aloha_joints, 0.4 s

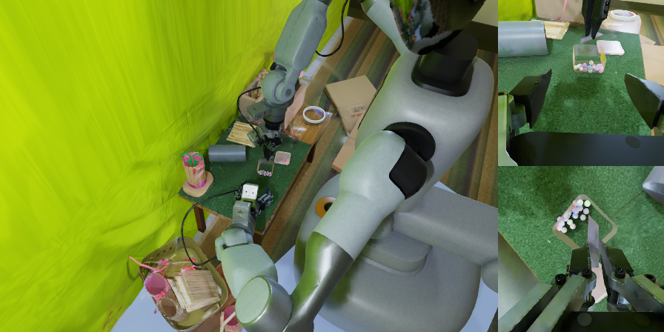R joints 57 76 -115 110 124 -31 13, 369 -44 55, 4 9 -99, 86 -51 -1, 10. L joints 25 -22 53 -99 -47 -24 27, 345 76 60, 25 -92 -31, -97 -26 0, 70. Camera 21 735 1042, 30 -56 -77, -88 -47 0
[0.430, -0.390, 0.926, -1.736, -0.814, -0.423, 0.469, 0.76, 0.986, 1.331, -2.002, 1.914, 2.171, -0.535, 0.220, 0.11]

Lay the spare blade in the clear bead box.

[0.430, -0.390, 0.926, -1.736, -0.814, -0.423, 0.469, 0.76, 0.984, 1.367, -1.991, 1.907, 2.137, -0.534, 0.198, 0.09]
